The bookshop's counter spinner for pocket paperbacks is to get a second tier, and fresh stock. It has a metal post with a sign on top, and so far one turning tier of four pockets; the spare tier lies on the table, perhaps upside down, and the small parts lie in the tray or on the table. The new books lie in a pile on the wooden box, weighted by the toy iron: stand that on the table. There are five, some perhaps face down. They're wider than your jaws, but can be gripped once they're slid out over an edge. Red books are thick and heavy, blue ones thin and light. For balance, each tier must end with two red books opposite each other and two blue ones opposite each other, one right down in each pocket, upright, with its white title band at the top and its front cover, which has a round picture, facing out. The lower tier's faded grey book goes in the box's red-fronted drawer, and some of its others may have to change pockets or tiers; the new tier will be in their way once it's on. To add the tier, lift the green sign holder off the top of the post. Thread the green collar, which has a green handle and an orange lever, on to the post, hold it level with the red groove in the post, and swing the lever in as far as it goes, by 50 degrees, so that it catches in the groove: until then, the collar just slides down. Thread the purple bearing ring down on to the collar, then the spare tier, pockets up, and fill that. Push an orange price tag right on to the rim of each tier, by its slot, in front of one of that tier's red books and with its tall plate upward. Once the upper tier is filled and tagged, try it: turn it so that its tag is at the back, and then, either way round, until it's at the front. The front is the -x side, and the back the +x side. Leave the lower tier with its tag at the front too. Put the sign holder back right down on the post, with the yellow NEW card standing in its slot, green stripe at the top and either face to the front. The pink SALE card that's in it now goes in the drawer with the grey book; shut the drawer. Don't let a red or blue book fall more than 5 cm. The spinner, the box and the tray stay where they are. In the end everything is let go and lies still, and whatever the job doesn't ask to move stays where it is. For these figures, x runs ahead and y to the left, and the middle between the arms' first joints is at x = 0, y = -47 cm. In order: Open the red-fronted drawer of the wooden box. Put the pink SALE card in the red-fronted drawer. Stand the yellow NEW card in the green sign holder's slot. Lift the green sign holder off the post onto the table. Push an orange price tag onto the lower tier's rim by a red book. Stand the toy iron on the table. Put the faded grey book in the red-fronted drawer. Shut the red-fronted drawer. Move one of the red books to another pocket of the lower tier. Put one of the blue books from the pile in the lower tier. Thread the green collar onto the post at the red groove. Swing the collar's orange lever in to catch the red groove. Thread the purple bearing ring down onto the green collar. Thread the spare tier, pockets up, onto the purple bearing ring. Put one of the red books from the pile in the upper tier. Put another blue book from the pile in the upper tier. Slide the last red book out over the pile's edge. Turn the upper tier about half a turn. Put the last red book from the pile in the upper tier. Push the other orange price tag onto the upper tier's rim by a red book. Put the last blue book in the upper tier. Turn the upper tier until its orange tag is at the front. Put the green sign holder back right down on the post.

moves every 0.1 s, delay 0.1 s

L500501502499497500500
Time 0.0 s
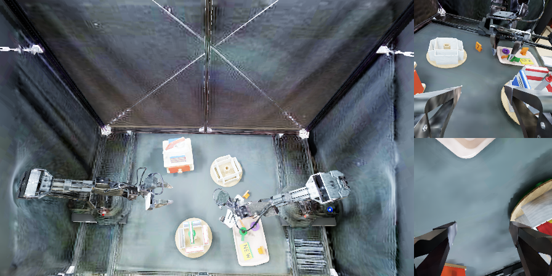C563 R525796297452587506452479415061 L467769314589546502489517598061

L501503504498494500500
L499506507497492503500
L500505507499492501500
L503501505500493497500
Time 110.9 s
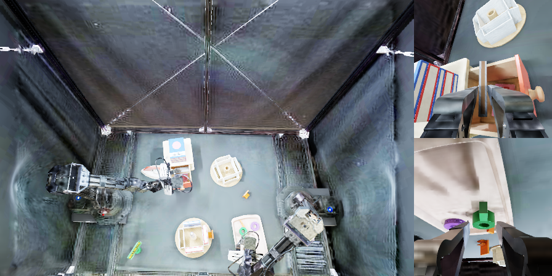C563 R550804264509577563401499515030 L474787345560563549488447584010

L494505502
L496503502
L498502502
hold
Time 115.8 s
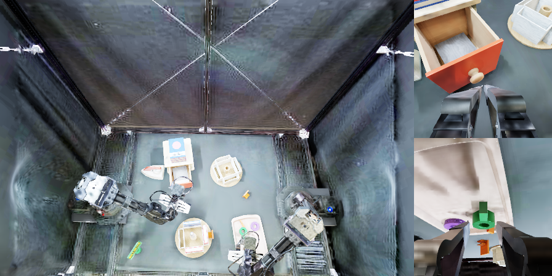C563 R550804264509577563401499515030 L476799322527571565407500538000

L499502501
L499502501
hold
hold
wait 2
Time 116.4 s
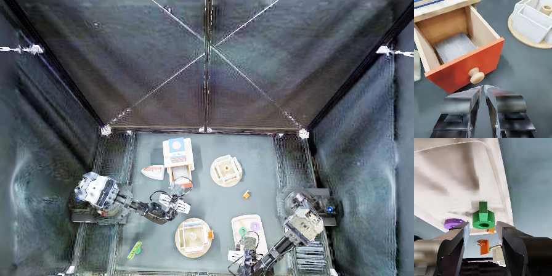C563 R550804264509577563401499515030 L476800323527571565408500538000

hold
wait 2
L499500510
L497502520
L496501531
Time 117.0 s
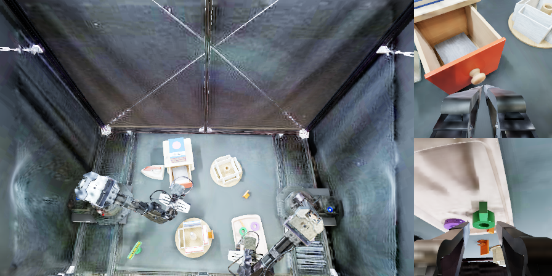C563 R550804264509577563401499515030 L475801324527571566408499539000

L496498537
L497496526
L498496523
L499496521
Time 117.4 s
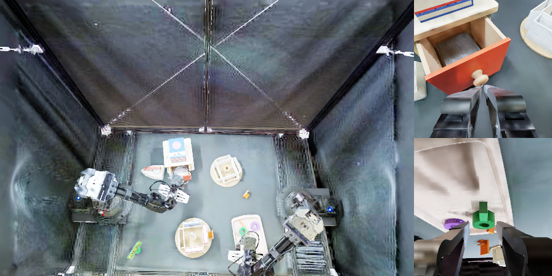C563 R550804264509577563401499515030 L474802335526571566407499537000

L498496523
L498496517
L499496513
L500496512
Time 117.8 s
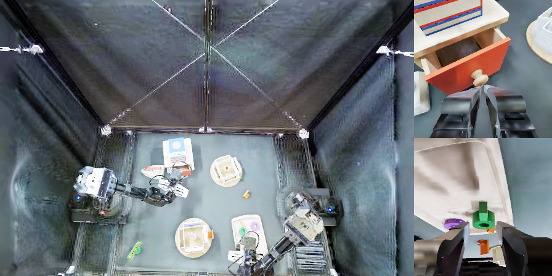C563 R550804264509577563401499515030 L473802341526571566407499538000

L500496512
L499496511
L499496509
L500496509
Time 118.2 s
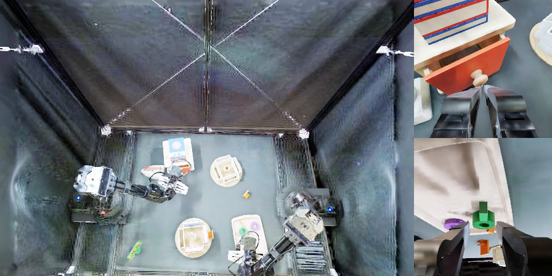C563 R550804264509577563401499515030 L472802345526571565407500538000

L500496509
L500496509
L500496506
L500496503
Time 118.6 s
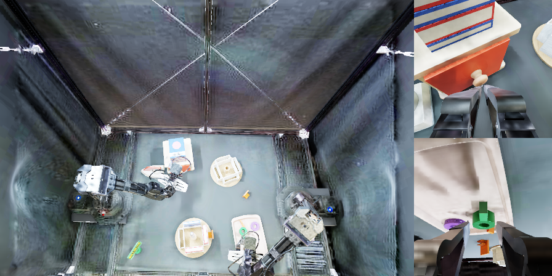C563 R550804264509577563401499515030 L472802348526571565407500538000

L501496501
L501496501
L501496501
L501496501
L500497500
L500498500
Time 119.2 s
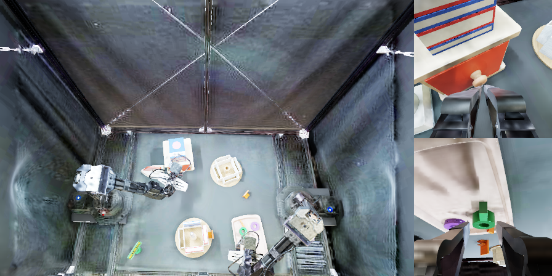C563 R550804264509577563401499515030 L472801348527571565408500538000

hold
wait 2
L502492487
L504484474
L507479462499506501500
